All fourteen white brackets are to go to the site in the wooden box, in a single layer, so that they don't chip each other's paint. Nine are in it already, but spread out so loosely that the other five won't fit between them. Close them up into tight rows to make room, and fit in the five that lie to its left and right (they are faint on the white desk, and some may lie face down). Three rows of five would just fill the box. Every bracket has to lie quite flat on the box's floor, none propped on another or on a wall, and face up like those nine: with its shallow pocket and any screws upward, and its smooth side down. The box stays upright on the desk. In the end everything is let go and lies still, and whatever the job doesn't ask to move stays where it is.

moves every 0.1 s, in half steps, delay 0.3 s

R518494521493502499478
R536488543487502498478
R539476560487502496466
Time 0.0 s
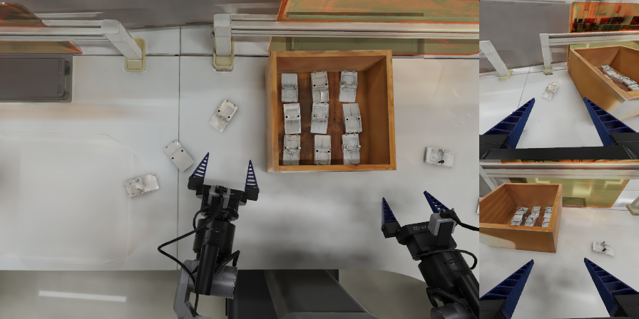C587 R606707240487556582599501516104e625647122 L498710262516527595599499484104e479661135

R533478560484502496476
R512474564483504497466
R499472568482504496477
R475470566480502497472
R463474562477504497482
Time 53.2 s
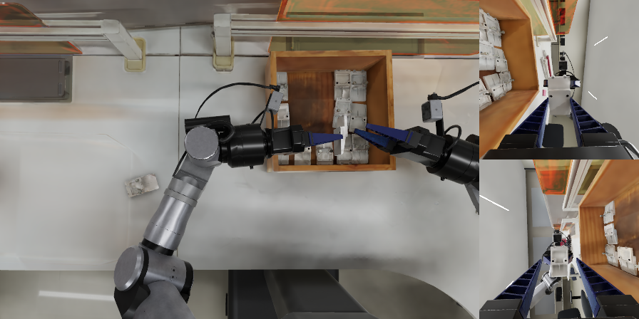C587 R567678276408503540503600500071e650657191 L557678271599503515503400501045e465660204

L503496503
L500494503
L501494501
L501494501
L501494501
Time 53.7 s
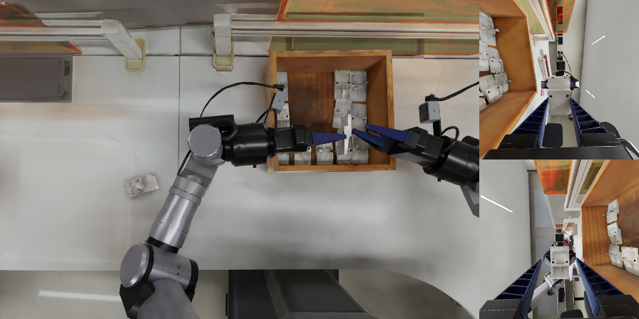C587 R567677276409500540500600500071e649658190 L559678271599501515501400500045e467661205

L501496501
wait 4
R486500497
R476500496
R475502491
R486504494
R487504496
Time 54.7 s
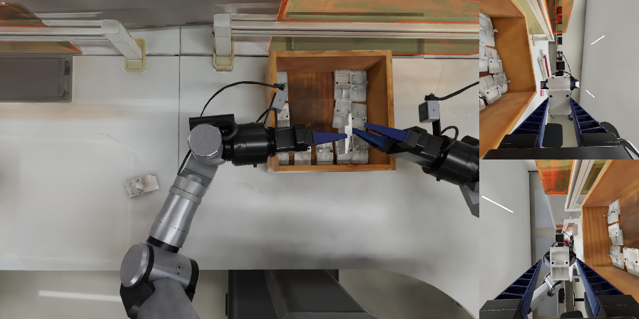C587 R565677277409499541499600500071e648659190 L559677271599500514500400500045e467661205

R486504497
R484502498
R484502498
R486500497
R486502497
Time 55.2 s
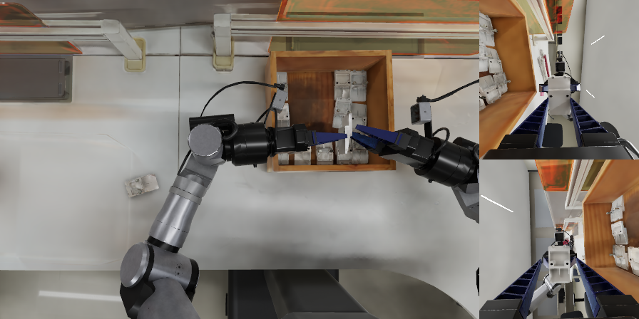C587 R561677276409499541499600500071e647659190 L559677271599500514500400500045e467661205

R490502499
R496502499501498499460
R499502499501498499460
R499502499499500499470
R499502499499500499484
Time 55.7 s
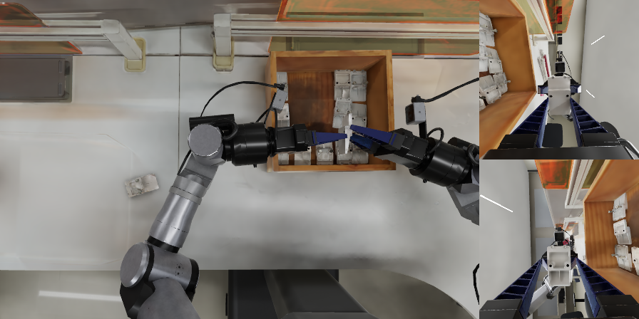C587 R559677276409499541499600500065e646660190 L559677271599500514500400500045e467661205

R499502499500500500484
R499502499500498500484
hold
hold
hold
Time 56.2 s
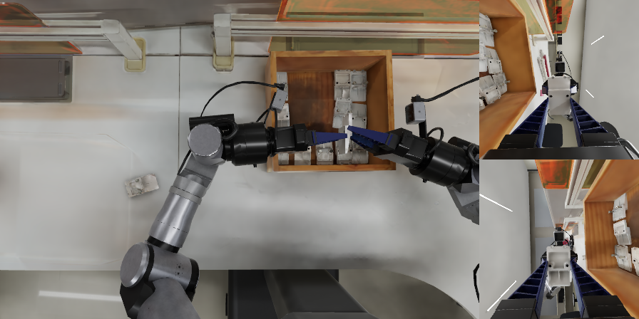C587 R559677276409500540500600500044e646660191 L559677271599500515500400500045e467661205

hold
L500500500499500499518
L500500500499500499518
R507500499500502497490 L470500496499500504514
R514498497500502492490 L442500492499500510500
R511498497500500494490 L455500494499500507500
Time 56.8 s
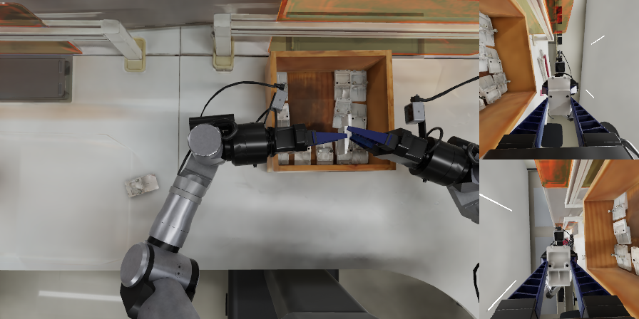C587 R559677275408500540500600500044e646660191 L559677271599500514500400500054e467661205

R509498497501500496490 L466500494500498506500
R509500497500500494490 L462502493500496508500
R511500497500502494490 L458504494500496508500
R507498499 L472502494
R506500500500500494490 L476502496499494507500
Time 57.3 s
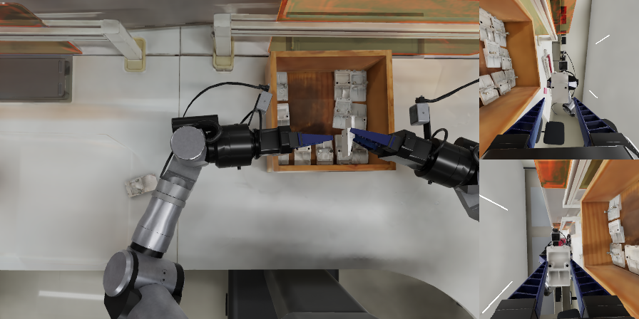C587 R561678275408504540505600500044e649658190 L549677270599507515507400500061e460658202

R506500503501500493490 L477502497499490510500
R504498501501500493490 L483502494500490508500
R503500500 L487502496500492506500
R503498503501500496490 L487502496499494504500
R503500503 L486502497499494504500
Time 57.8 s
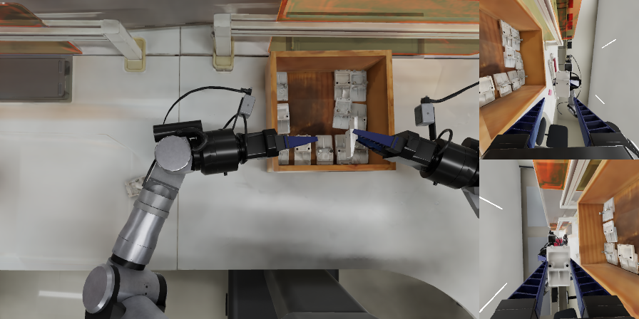C587 R562678274409509540510599500044e652655190 L542678269597514521514401501061e453655197

R503498503501502496490 L486502497500494506500
L486502497500494506500
R503498500 L492502497
L496502499
hold
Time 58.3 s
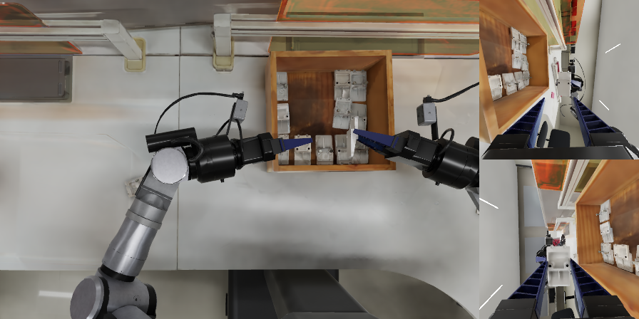C587 R563678274409512540514599500044e654654190 L539678268595518526518402502061e449653193

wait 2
R501502504499500490490 L482506498499486510500
R503506509499500482490 L465510495498474521500
R500504508502498479490 L466506488497472525500
R496506507502498479490 L473504487494472523500
R494506508502498479490 L479504484496472521500
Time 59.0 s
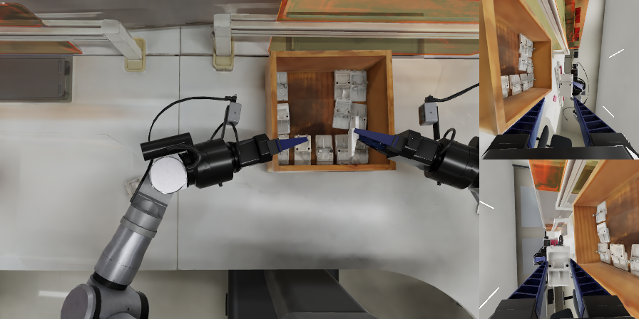C587 R564679275410517541518598499044e656651191 L536679269591524534524403505061e445649190

R494506508500498480490 L485512487494478520500
R496504504500498489490 L494500486497486511500
R497504503503498489490 L490498487497480514500e505532456
R497508506500500483490 L485504487493472518500e526604413
R496504510500500480490 L462504504490456524500e542624408
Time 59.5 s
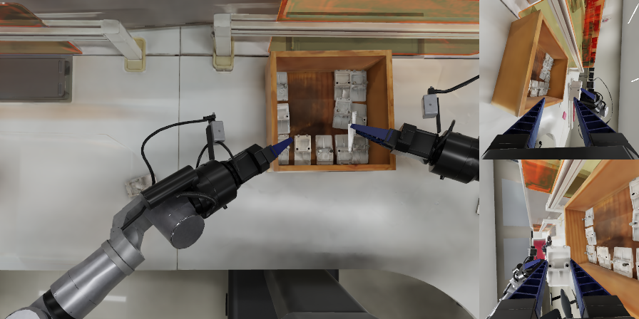C587 R564681277414533540535594499044e661642198 L528681268573543554540410518061e433630187

R494504508503498480490 L446500514491448528500e549608432
R497506508502498479490 L456496507491454523500e548582472
R497508508500498480490 L479496496490466518500
R496506510503498480490e493474530 L484502496487470518500
R497506508502498479490 L490500496487470515500
